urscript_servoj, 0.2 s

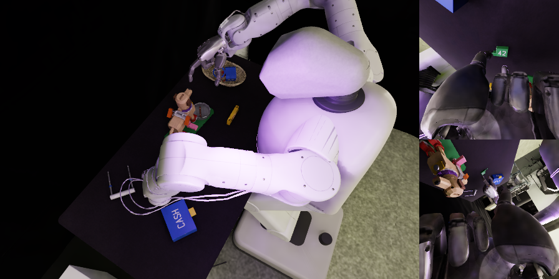R joints 135 -38 -53 99 -51 -6 18, 454 -56 294, -16 52 -84, -91 -41 -8, 85, tips -62 -46 201, -61 -149 200, -25 -77 96, -5 -81 91, 14 -87 80. L joints 117 -30 -89 88 -75 -47 26, 384 239 49, -11 -17 -98, 75 -66 3, 43, tips -46 70 198, -44 121 198, -22 72 103, -2 75 100, 16 82 87. Camera 62 534 1045, 27 -43 -86, -85 -53 0
servoj([2.3483, -0.6618, -0.9266, 1.7247, -0.8921, -0.1122, 0.3076]) # right
rq_move(24) # right
set_thumb([-0.062, -0.046, 0.201]) # right
set_index([-0.061, -0.149, 0.200]) # right
set_middle([-0.025, -0.077, 0.096]) # right
set_ring([-0.005, -0.081, 0.091]) # right
set_little([0.014, -0.087, 0.080]) # right
servoj([2.0339, -0.5276, -1.5455, 1.5363, -1.3006, -0.8164, 0.4462]) # left
rq_move(139) # left
set_thumb([-0.046, 0.070, 0.198]) # left
set_index([-0.044, 0.121, 0.198]) # left
set_middle([-0.022, 0.072, 0.103]) # left
set_ring([-0.002, 0.075, 0.100]) # left
set_little([0.016, 0.082, 0.087]) # left

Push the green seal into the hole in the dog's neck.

servoj([2.2351, -0.6615, -0.8941, 1.6451, -0.7607, -0.1288, 0.2859]) # right
rq_move(31) # right
set_index([-0.061, -0.148, 0.200]) # right
set_middle([-0.026, -0.077, 0.096]) # right
servoj([2.0268, -0.5235, -1.5310, 1.5106, -1.4617, -0.8727, 0.4216]) # left
rq_move(132) # left
set_index([-0.044, 0.120, 0.198]) # left
